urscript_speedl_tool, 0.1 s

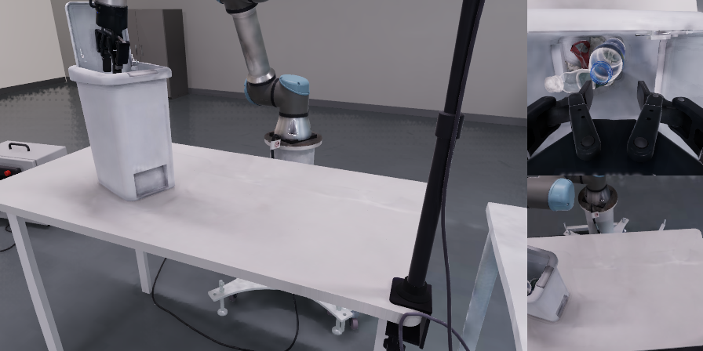R -400 157 1055, -18 98 8, -69 -19 70, 54. Camera 484, 0 40 92, 100 0 0

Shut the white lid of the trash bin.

speedl(in_tool([-0.006, 0.000, -0.120, 0.11, 0.11, 0.01]), a=5)
rq_move(107)
